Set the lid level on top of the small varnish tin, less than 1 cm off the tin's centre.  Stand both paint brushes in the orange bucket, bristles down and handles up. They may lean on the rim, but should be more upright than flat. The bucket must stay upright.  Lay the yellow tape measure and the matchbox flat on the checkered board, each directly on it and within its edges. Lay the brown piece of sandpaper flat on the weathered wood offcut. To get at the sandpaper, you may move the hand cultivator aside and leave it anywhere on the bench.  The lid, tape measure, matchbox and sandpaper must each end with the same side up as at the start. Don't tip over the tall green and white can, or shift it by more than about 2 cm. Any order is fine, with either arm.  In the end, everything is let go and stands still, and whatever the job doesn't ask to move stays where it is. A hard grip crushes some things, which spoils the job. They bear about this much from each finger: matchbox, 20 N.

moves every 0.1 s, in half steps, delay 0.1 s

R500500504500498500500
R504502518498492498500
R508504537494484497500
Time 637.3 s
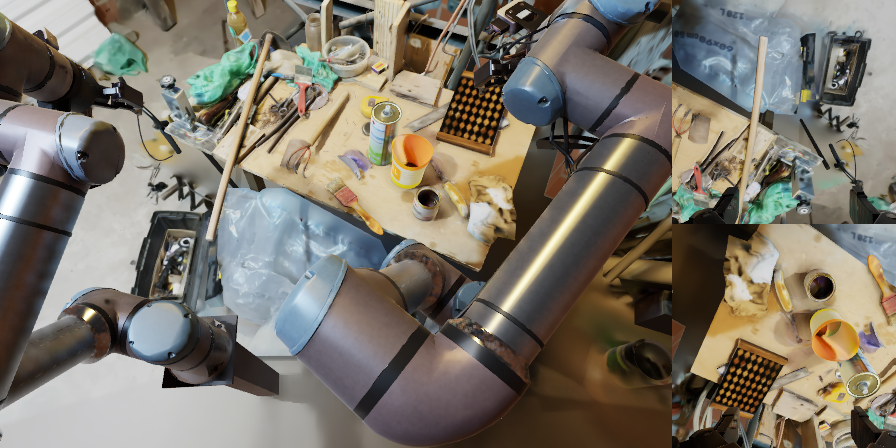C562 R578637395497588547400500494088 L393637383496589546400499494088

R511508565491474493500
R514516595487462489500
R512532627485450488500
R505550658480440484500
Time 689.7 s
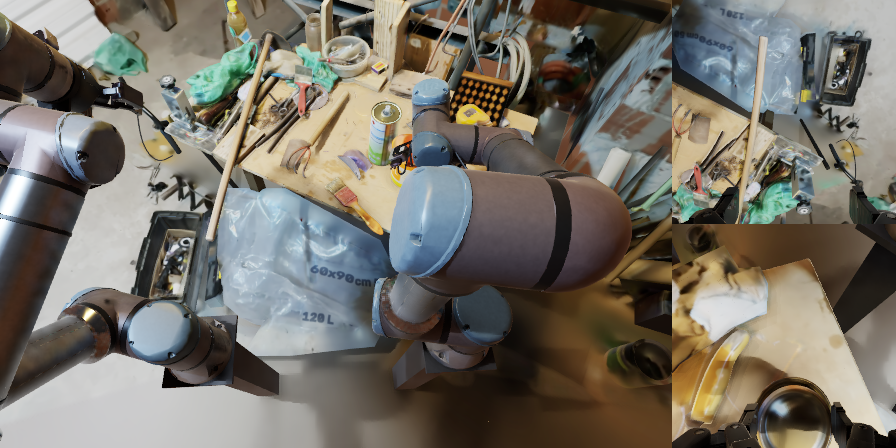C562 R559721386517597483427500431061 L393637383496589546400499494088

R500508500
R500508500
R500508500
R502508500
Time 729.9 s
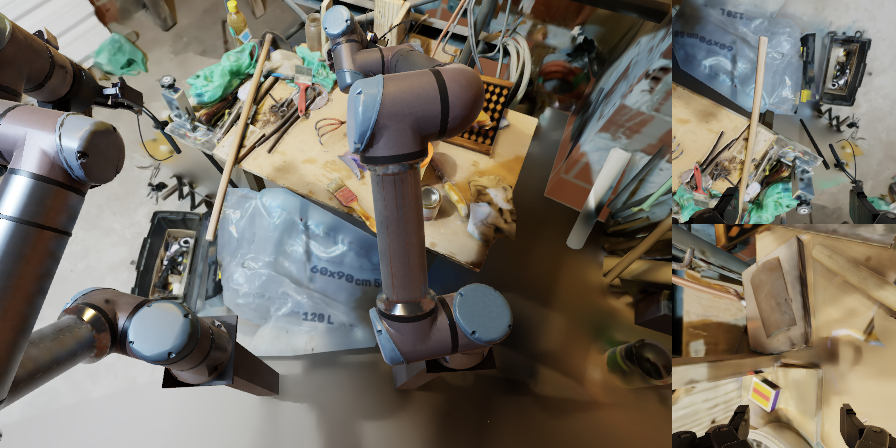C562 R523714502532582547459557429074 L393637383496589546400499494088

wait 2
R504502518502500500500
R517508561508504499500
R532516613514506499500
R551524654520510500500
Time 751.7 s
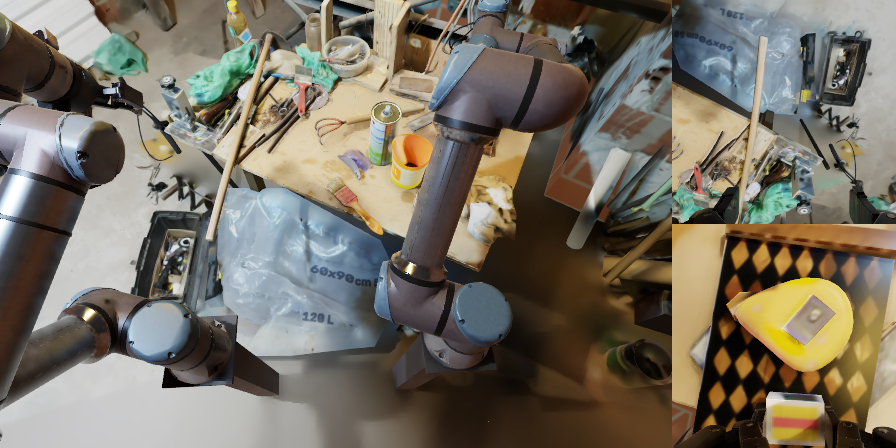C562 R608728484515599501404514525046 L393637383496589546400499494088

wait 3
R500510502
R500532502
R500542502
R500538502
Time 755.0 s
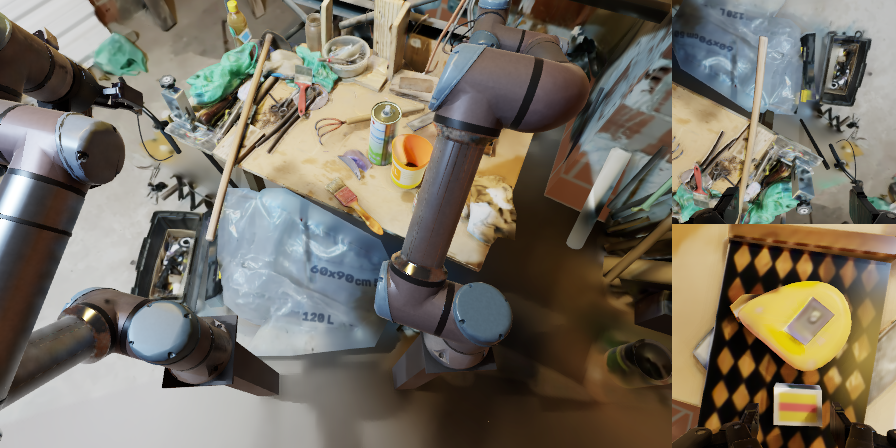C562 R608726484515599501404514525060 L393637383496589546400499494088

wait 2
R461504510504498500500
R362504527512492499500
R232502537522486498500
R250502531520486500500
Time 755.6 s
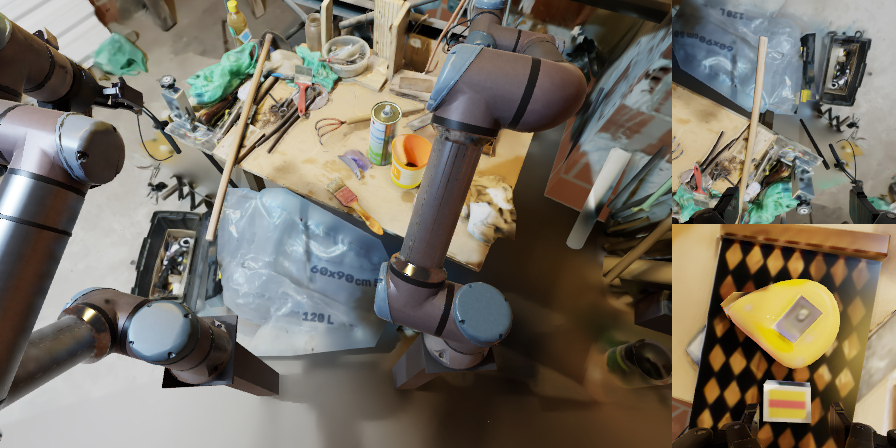C562 R599726487515599504404514523060 L393637383496589546400499494088

R301500521516490500500
R247500507520486502500
R205498491524484503500
R245498489521486504500
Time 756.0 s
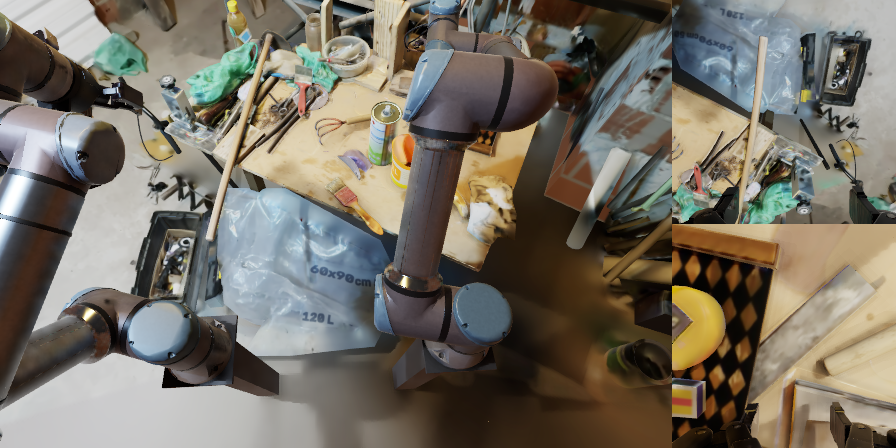C562 R564726490515598515402512518060 L393637383496589546400499494088

R269498480519486504500
R347498482513492505500
R406500486508494503500
R449500491
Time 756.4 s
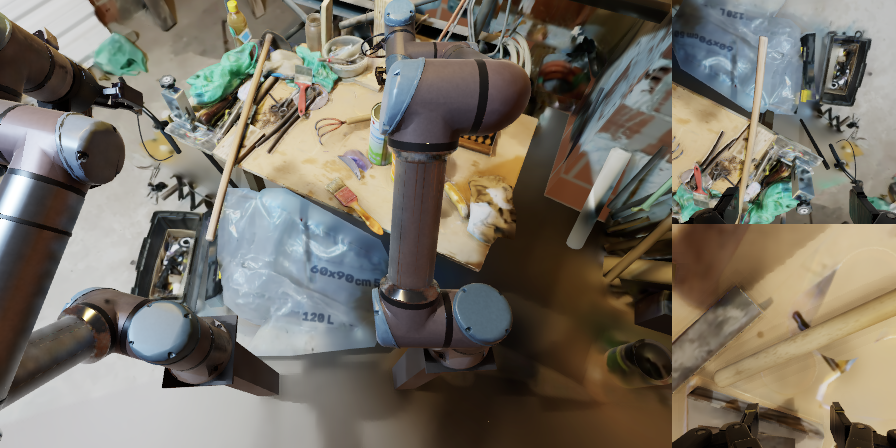C562 R543725488512597521401509514060 L393637383496589546400499494088

R475502495
R488502497
R494502497
hold
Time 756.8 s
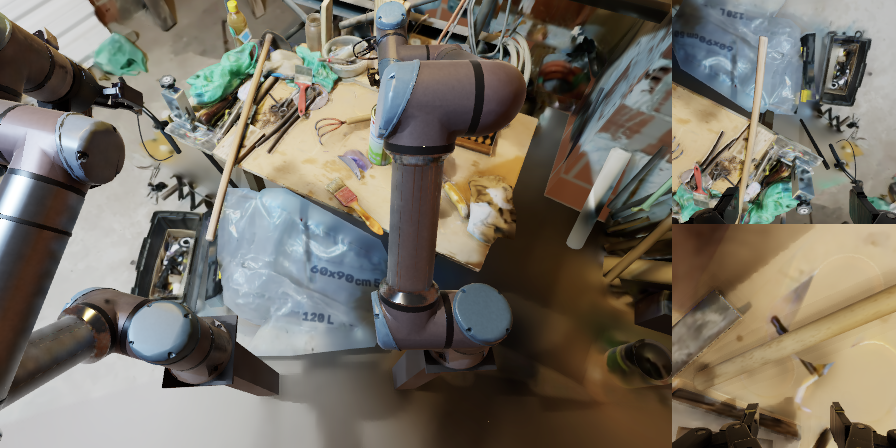C562 R540725488512597523401509514060 L393637383496589546400499494088

hold
hold
R463500508502498502500
R360496527511492505500
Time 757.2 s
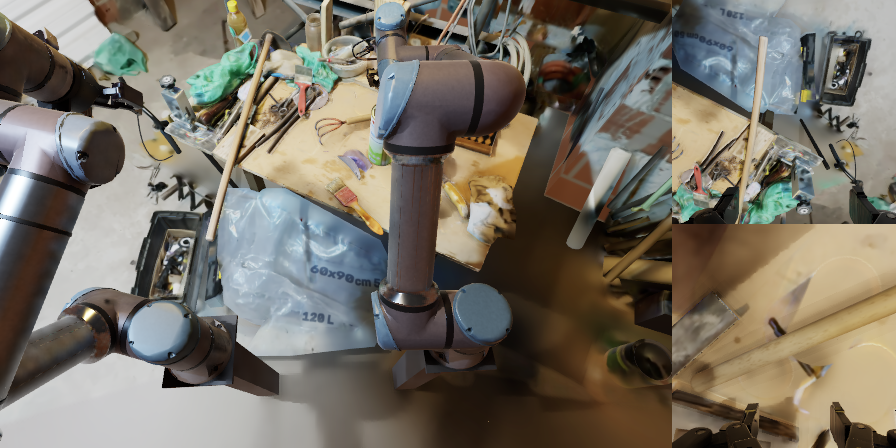C562 R538725487511597523401508513060 L393637383496589546400499494088

R224490537519484510500
R242494533519486510500
R293496524515488508500
R231494506517484512500
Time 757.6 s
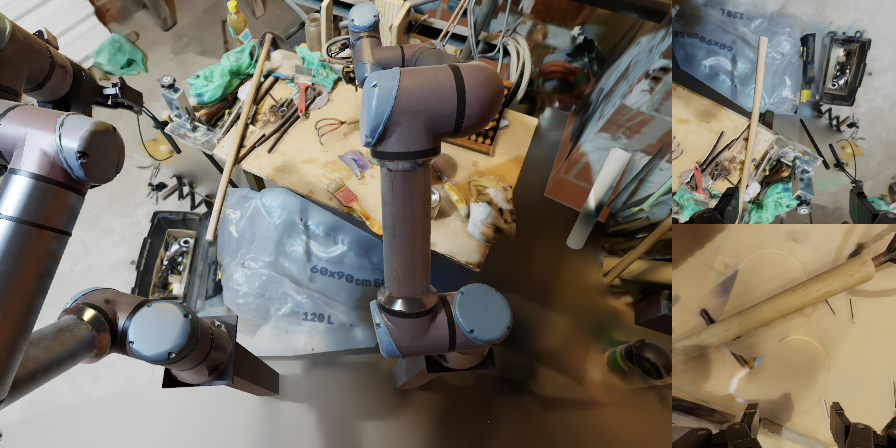C562 R510724491506595530400504508060 L393637383496589546400499494088

R293496502513488511500
R225494487518484514500
R287496484513488511500
R299496479511488511500
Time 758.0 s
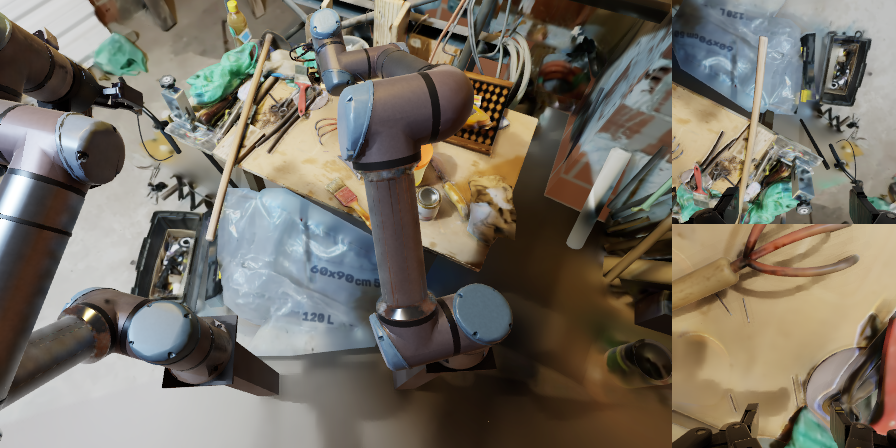C562 R482723490500593537400499503060 L393637383496589546400499494088

R361498483507492507500
R410500489505494506500
R449502493
R476502499
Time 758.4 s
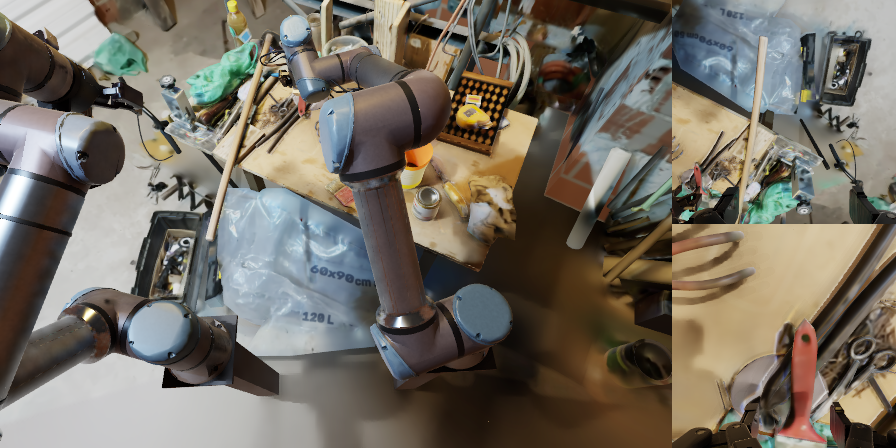C562 R469723489496592539400496500060 L393637383496589546400499494088

R488502501
R496502502
hold
hold
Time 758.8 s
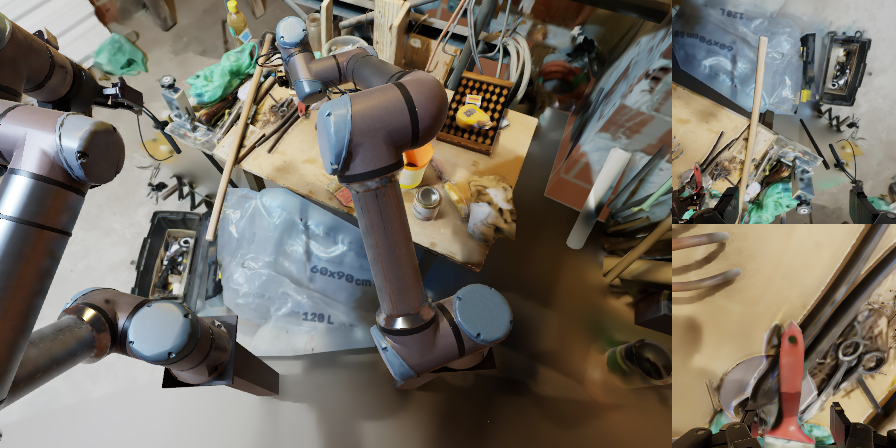C562 R467723489496592539400496499060 L393637383496589546400499494088

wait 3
R502508498500500500494
R502514498502500502494
R502520498502500502494
R502526496
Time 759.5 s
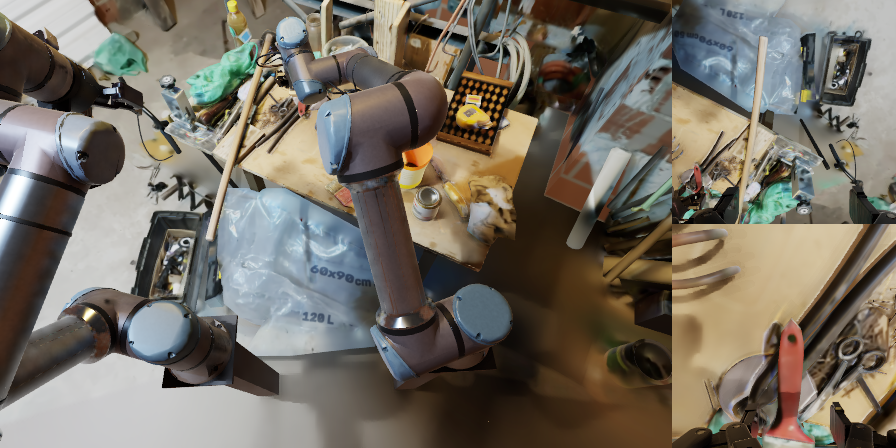C562 R467724489495592540400495499056 L393637383496589546400499494088

R502526496
R502526496
R502524496500500502500
R502522496
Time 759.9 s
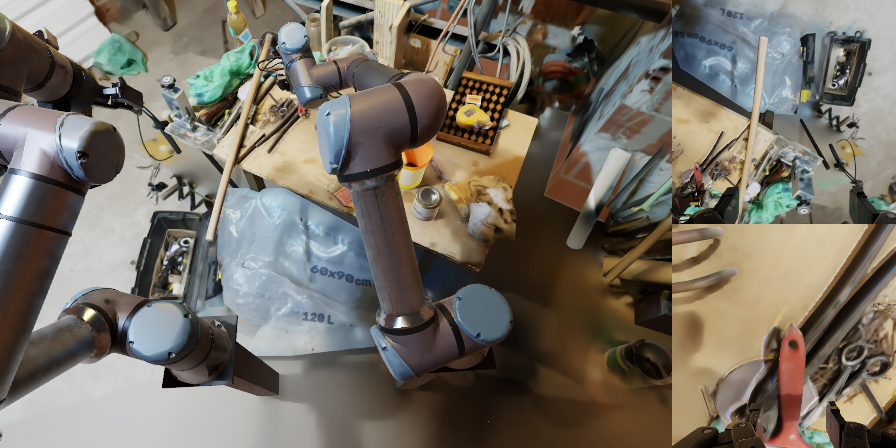C562 R468727489495591540400495499054 L393637383496589546400499494088

R502520498
R502518498
R500516498
R500516498
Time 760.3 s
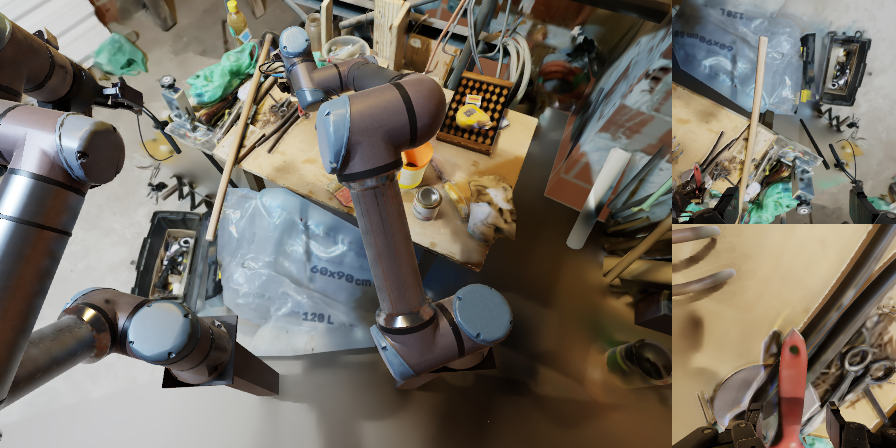C562 R468729489494591540400494499054 L393637383496589546400499494088

R500514498
R500512498
R502512498
R502512498
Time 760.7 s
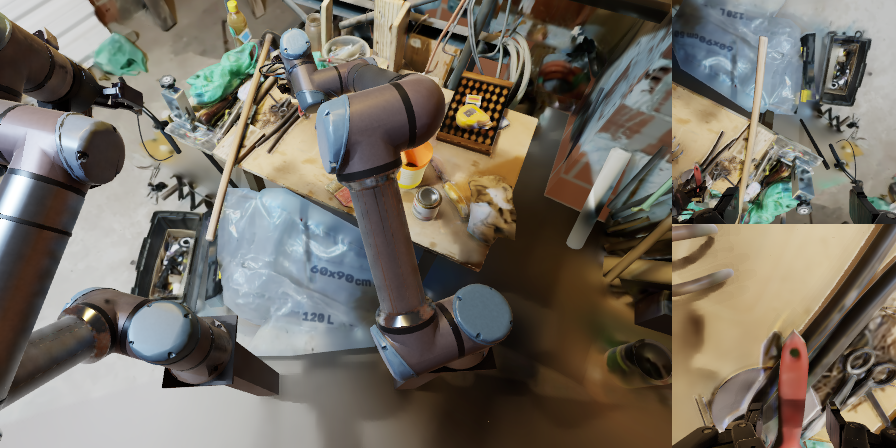C562 R468730489494591540400494499054 L393637383496589546400499494088

R502510498
R502510498
R502510498
R500508498
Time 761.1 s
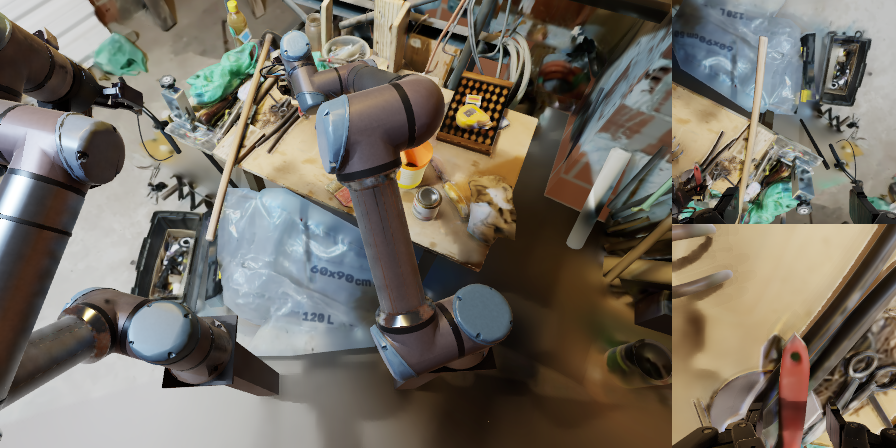C562 R468731489494591540400494499054 L393637383496589546400499494088

R500508498
R500508498
R500508498
R500508498
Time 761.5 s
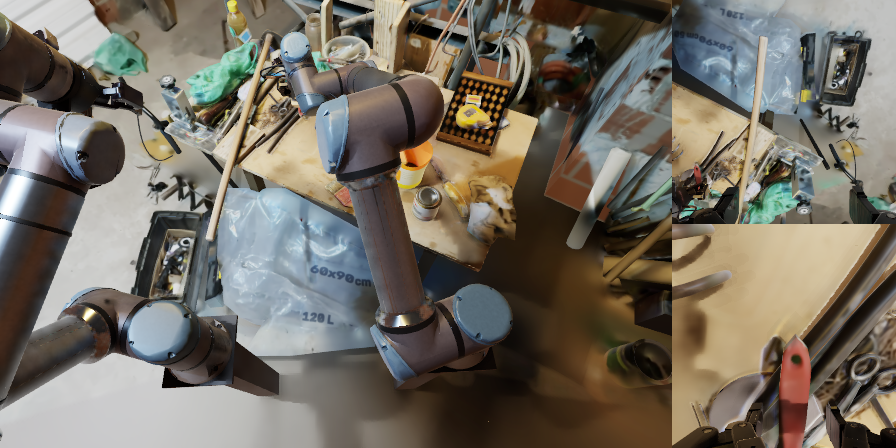C562 R468732489494591540400494499054 L393637383496589546400499494088

R500506498
R500504498
hold
hold
